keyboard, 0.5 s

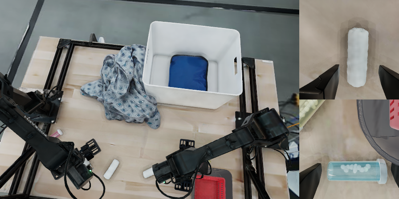R 158 848 40, 21 98 -3, -17 1 -99, 78. L -256 827 63, -1 100 3, -83 0 -56, 44. Camera 873, 1 93 36, 100 -2 0

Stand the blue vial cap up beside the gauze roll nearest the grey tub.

R> d1 f6 x5
